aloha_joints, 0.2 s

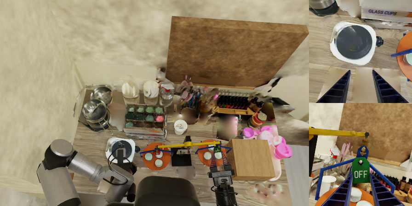R joints 0 -55 52 -88 118 70 57, 373 -297 210, 92 22 33, 14 -96 24, 36. L joints -76 54 -100 -140 25 91 -35, 311 154 132, 57 8 -82, 14 -99 0, 46. Camera 31 14 1301, 48 1 -88, 7 -100 2
[-1.323, 0.943, -1.746, -2.447, 0.435, 1.589, -0.614, 0.44, -0.004, -0.964, 0.903, -1.537, 2.062, 1.223, 1.003, 0.35]

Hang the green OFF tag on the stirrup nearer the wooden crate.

[-1.323, 0.943, -1.746, -2.447, 0.435, 1.589, -0.614, 0.44, -0.003, -0.966, 0.902, -1.542, 2.060, 1.222, 1.000, 0.50]
